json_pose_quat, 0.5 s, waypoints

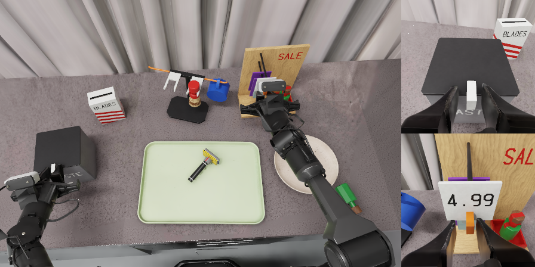R 487 -194 173, 89 5 -45, 5 -100 0, 23. L 281 391 141, 87 14 -47, 16 -99 0, 27. Camera 17 -8 848, 46 0 -89, -3 -100 -2
{"right": {"position": [0.487, -0.194, 0.173], "rotation": [0.016, -0.850, -0.022, -0.526], "gripper": 0.023}, "left": {"position": [0.281, 0.391, 0.141], "rotation": [0.040, -0.856, -0.070, -0.511], "gripper": 0.027}}

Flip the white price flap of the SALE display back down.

{"right": {"position": [0.492, -0.197, 0.174], "rotation": [0.016, -0.848, -0.018, -0.530]}, "left": {"position": [0.282, 0.391, 0.141], "rotation": [0.042, -0.853, -0.070, -0.515], "gripper": 0.028}}
